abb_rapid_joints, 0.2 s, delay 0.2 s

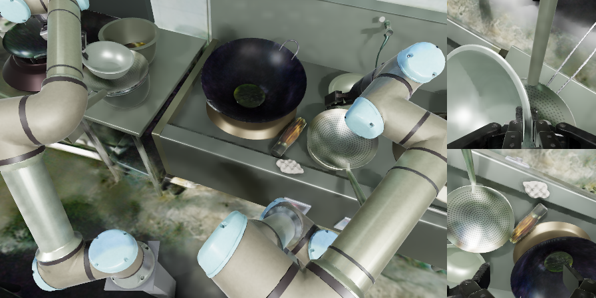R joints 45 -126 111 -96 -70 -40, 378 -364 410, 47 2 -88, -1 100 2, 88. L joints 103 -56 43 -77 -105 5, 681 537 348, 5 -24 -97, -15 96 -25, 11. Camera -179 7 988, 56 -1 -83, 0 -100 2
T_ROB_R: MoveAbsJ [45.5,-126.0,111.0,-96.0,-70.5,-40.3], vmax, fine, tool0;
T_ROB_R: g_MoveTo 87.6;
T_ROB_L: MoveAbsJ [103.4,-56.5,43.5,-77.1,-104.9,5.4], vmax, fine, tool0;
T_ROB_L: g_MoveTo 11.3;

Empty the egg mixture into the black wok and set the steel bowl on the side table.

T_ROB_L: MoveAbsJ [115.5,-55.4,47.6,-87.0,-112.4,-8.1], vmax, fine, tool0;
T_ROB_L: g_MoveTo 0.0;
